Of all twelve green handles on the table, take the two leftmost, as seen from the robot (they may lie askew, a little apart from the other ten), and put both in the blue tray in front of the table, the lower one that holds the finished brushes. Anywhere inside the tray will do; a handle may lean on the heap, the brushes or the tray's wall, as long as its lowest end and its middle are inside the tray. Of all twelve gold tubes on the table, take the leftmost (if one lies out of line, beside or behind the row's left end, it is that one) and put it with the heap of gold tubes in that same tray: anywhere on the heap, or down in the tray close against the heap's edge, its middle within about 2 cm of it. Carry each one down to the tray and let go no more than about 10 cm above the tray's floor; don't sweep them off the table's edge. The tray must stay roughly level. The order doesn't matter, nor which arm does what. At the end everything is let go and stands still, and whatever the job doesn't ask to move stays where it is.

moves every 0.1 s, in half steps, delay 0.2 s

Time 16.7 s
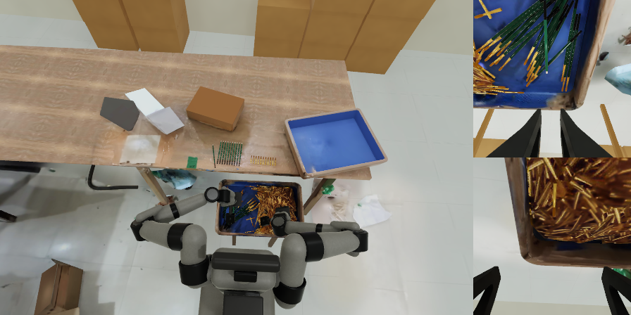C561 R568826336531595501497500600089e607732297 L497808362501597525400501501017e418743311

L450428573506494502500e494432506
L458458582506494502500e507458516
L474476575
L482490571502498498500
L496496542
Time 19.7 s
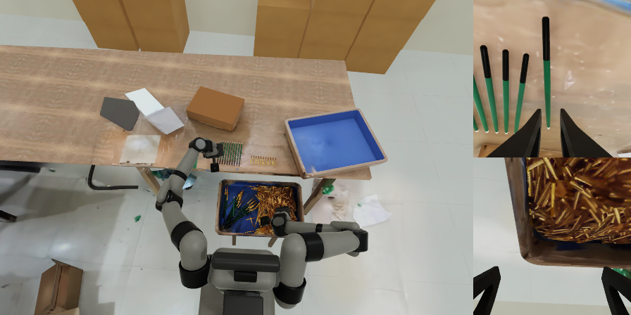C561 R568826336531595501497500600089e607732297 L474801424493594535401498487017e441739332

L506498502
L506498502
L506498502
Le498508498
hold
hold
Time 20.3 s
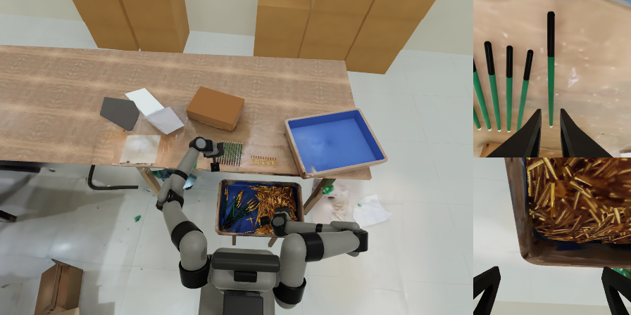C561 R568826336531595501497500600089e607732297 L475799425495593536401499487017e441739333

L502506496
L502506496
hold
hold
hold
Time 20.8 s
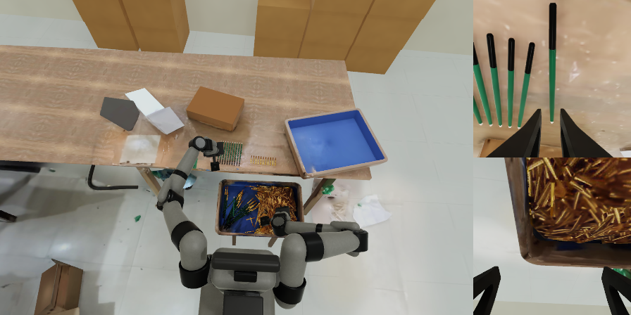C561 R568826336531595501497500600089e607732297 L475800425495593535401500487017e441739333

hold
L496506498
L496514494
L496520494
L496522498
L494518500
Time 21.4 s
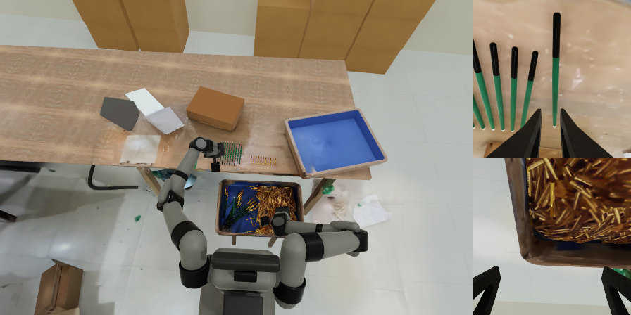C561 R568826336531595501497500600089e607732297 L476802424495593535401499488017e441741333

L498512500
L498510500
L498508502
L500506502502498498495
L500504500502498496495
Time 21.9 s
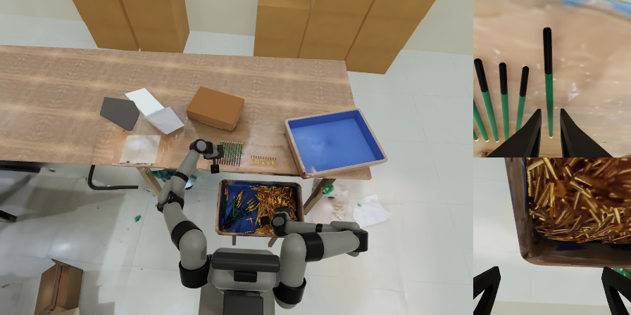C561 R568826336531595501497500600089e607732297 L475804424494593535401498488017e441742332

L500504500500500498492
L500502500500500498494
L498490500500500498495
L500478498500500498495
L505462486
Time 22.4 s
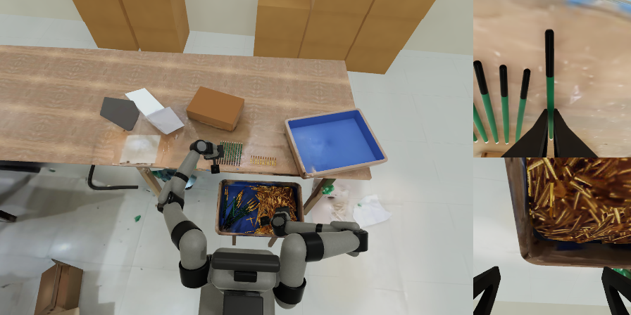C561 R568826336531595501497500600089e607732297 L475805424495593536401499488004e440742332

L509450476
L503464488502498502505
L492486498
L488500501
L490502501
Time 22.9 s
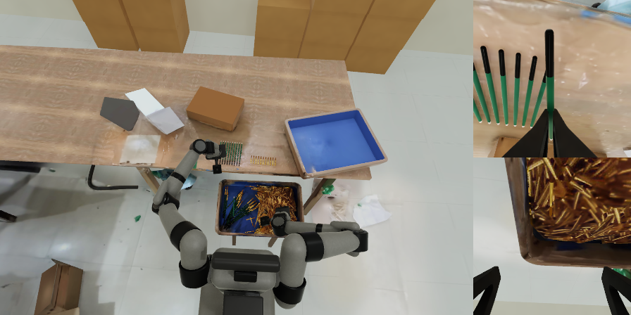C561 R568826336531595501497500600089e607732297 L478797421497593536401501488004e437740330

L494502500
hold
L496500500
hold
hold
hold
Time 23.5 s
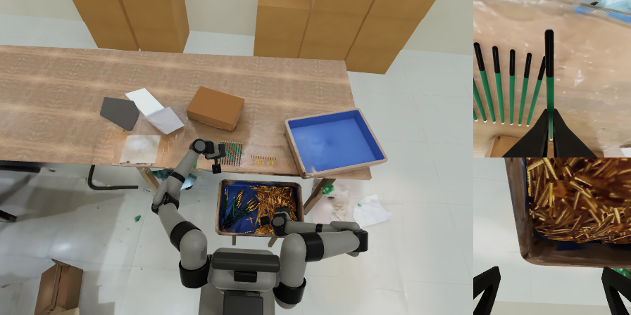C561 R568826336531595501497500600089e607732297 L477797420495593536401500487004e435739329

hold
L509494472498502500500
L517488443
L514490455
L508496456498502500500
L509496443
L524492427496506498500
L514496451
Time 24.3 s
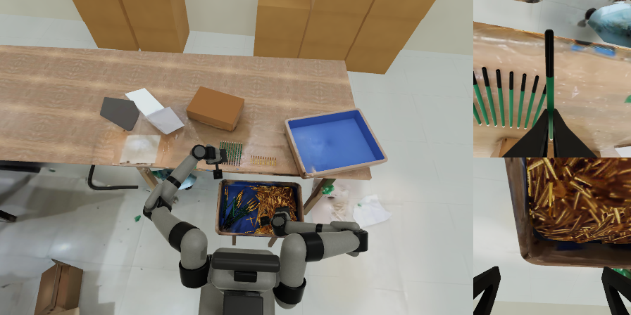C561 R568826336531595501497500600089e607732297 L481795408496593535401500489004e429738325

L510498453
L517500441498502500500
L528502424496506500500
L516500453
L516506453
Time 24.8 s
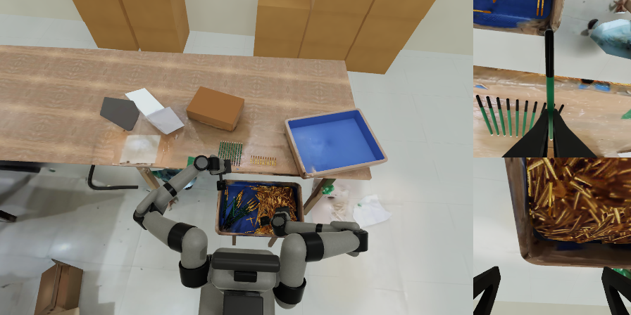C561 R568826336531595501497500600089e607732297 L487794393497594534400500492004e422737319

L521512443498502498500
L530518426496506498500
L516512455
L516520463500502500500
L522532457500502500500
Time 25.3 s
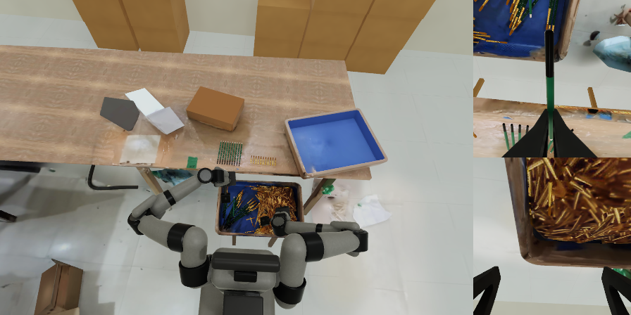C561 R568826336531595501497500600089e607732297 L492797379498595532400500494004e419738314

L531546438496506500500e502512494
L522530459e502500498
L519532479
L528536491504502498500
L537560470496506496500
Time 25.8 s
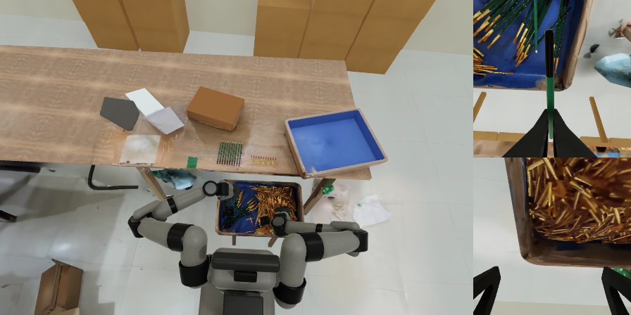C561 R568826336531595501497500600089e607732297 L495805370496595531400498495004e419741313

L531546472496504494500
L523544489498502496500
L526556493
L532570490498504496500
L527552485496504496500
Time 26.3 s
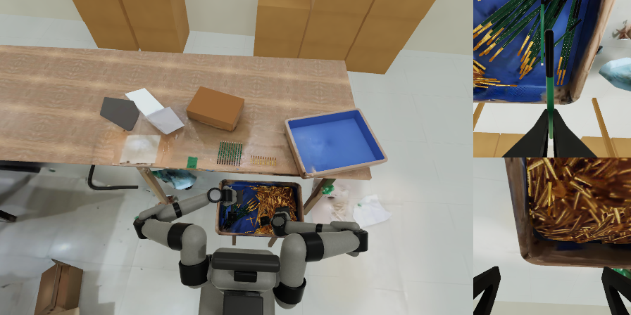C561 R568826336531595501497500600089e607732297 L500818366497595530400497497004e422748313

L526546495498504496500
L524556503500506496500
L526570501498506496500
L524552491496504496500
L526548497498504496500
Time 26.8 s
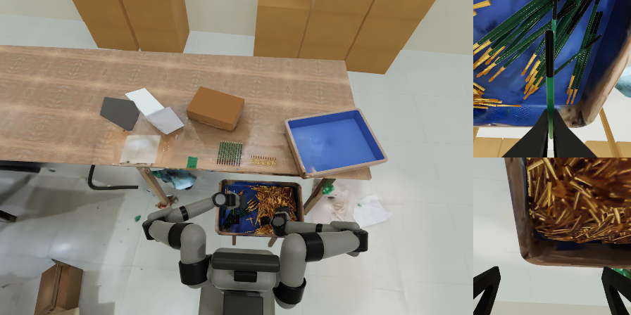C561 R568826336531595501497500600089e607732297 L504836365497596527400497499004e428758313

L526558505498506496500
L520548505498506496500
L522536499496506494500
L520532505498506496500
L516524507
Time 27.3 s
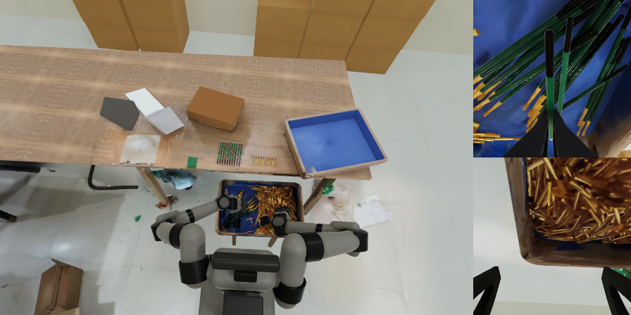C561 R568826336531595501497500600089e607732297 L507847364499597525400498503004e433764314

L514512505
L514502503500502494514
L508500504500502496514
L506496504500500498510
L506494504
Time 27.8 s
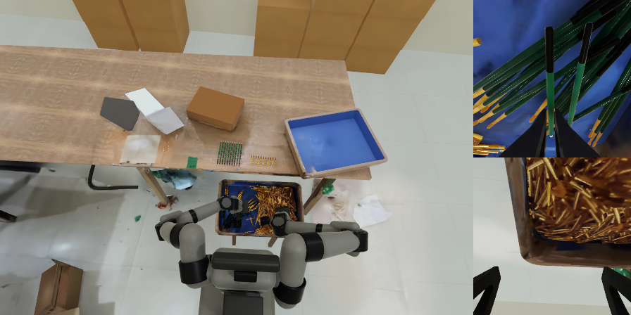C561 R568826336531595501497500600089e607732297 L508850365499597524400499504016e435766314

L506472504502500498523
L506450506502500496523
L502422504500502496540
L489406511502500500533
L487414515504500500539
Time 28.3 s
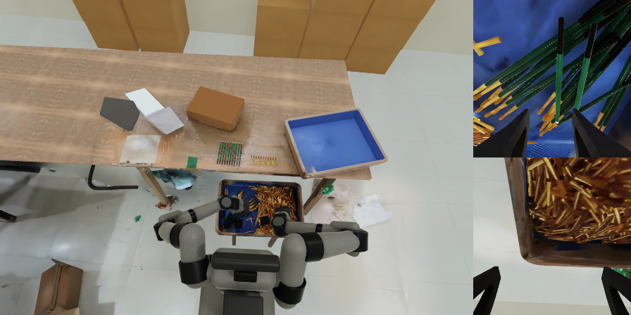C561 R568826336531595501497500600089e607732297 L509843363502597523400501504050e433763314

L489436511502500500523
L490468506500500502511
L496488506
L502496504
L502498502
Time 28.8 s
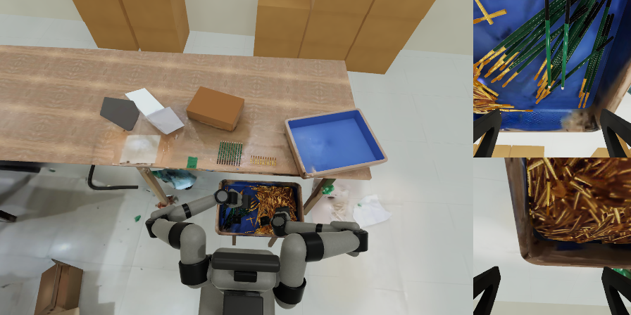C561 R568826336531595501497500600089e607732297 L507830365501597524400500504089e429756316

L502496502
L504496502
L502496502
hold
hold
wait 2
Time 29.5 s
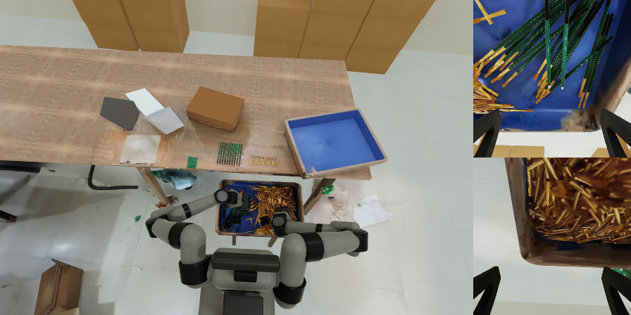C561 R568826336531595501497500600089e607732297 L507830365501597524400500504089e429756316

hold
hold
hold
hold
hold
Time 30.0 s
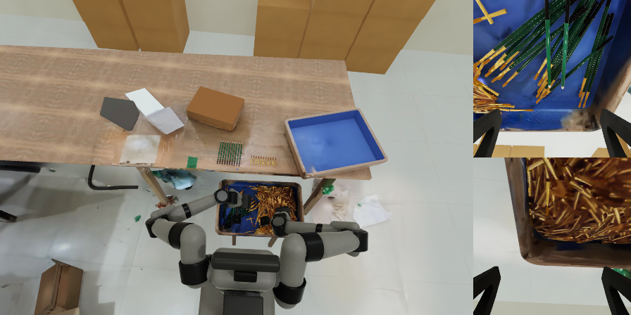C561 R568826336531595501497500600089e607732297 L507830365501597524400500504089e429756316

hold
hold
hold
hold
hold
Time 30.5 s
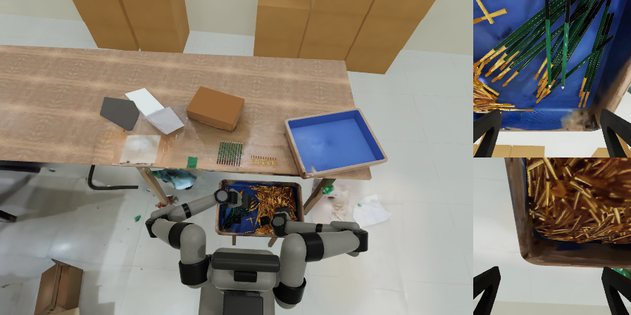C561 R568826336531595501497500600089e607732297 L507830365501597524400500504089e429756316

done
